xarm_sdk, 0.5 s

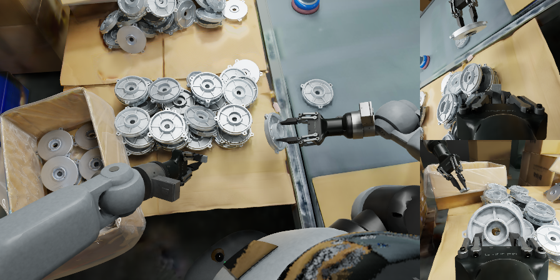R 289 -320 190, 60 70 -40, 76 -65 1, 48. L 351 -80 201, 8 -70 -71, -61 53 -59, 19. Camera 116 54 983, 31 -22 -92, -58 -82 0
right.set_servo_cartesian([288.5, -320.0, 190.2, 178.7, -66.3, 50.8])
right.set_gripper_position(405)
left.set_servo_cartesian([350.7, -80.1, 200.6, -140.6, -22.6, -148.3])
left.set_gripper_position(156)

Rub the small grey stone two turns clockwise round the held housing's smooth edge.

right.set_servo_cartesian([269.6, -382.3, 158.4, 179.4, -52.3, 50.7])
right.set_gripper_position(40)
left.set_servo_cartesian([366.5, -53.3, 159.3, -152.0, -20.1, -141.8])
left.set_gripper_position(0)
